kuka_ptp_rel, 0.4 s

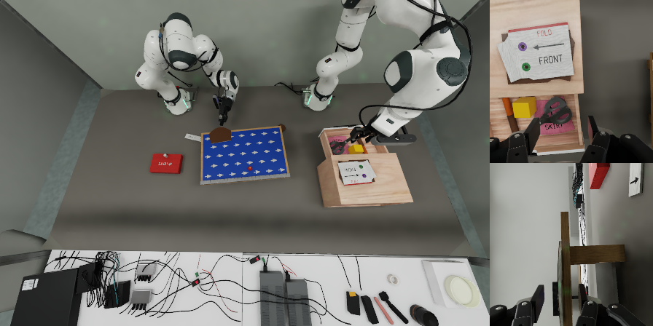R joints 62 41 34 -132 -81 67 -96, 218 -163 127, 97 -23 -1, -1 3 -100, 44. L joints 26 -12 -25 -115 -5 103 2, 503 504 397, 0 0 -100, 0 -100 0, 59. Camera 833 38 1054, -33 -4 -94, 0 100 -4

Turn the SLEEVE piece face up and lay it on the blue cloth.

R: PTP_REL {A1 0.23, A2 0.09, A3 -0.24, A4 0.13, A5 0.10, A6 0.02, A7 0.26}
L: GRIP(58.5)
